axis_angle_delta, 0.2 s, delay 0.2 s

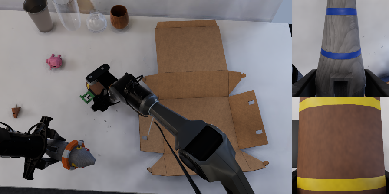R 390 138 45, 31 32 -89, 70 -71 -1, 71. L 179 254 116, 17 -42 -89, 94 -20 28, 54. Camera -3 3 857, 44 1 -90, 5 -100 2

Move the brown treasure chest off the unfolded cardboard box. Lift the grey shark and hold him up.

right position: 0.5 0.4 -1.2; rotation: 0.54 -0.84 -0.03 1.8; gripper: 5.8
left position: 0.3 -0.5 0.8; rotation: -0.85 -0.52 0.10 1.9; gripper: 3.8
